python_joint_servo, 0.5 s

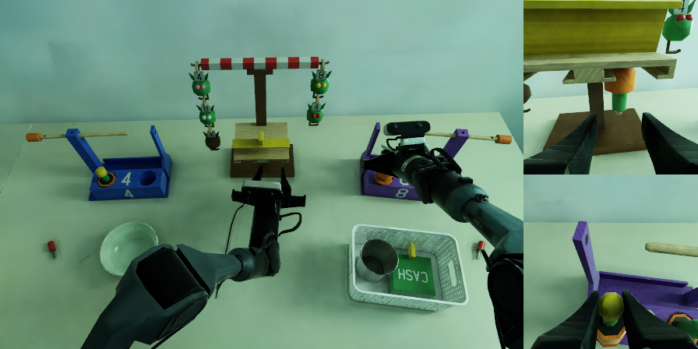R joints 2 107 -64 -16 4 15, 495 -298 134, 76 0 -65, 2 -100 2, 22. L joints -49 139 -76 -49 -63 23, 472 -25 100, 99 -12 -6, -12 -99 1, 46. Camera 16 -12 766, 56 1 -83, 0 -100 -2
right.servo_j([0.031, 1.874, -1.123, -0.278, 0.077, 0.255])
right.gripper.move(0.022)
left.servo_j([-0.862, 2.419, -1.321, -0.864, -1.107, 0.404])
left.gripper.move(0.046)

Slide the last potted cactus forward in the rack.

right.servo_j([0.025, 1.865, -1.135, -0.329, 0.072, 0.299])
right.gripper.move(0.012)
left.servo_j([-0.872, 2.434, -1.335, -0.876, -1.107, 0.415])
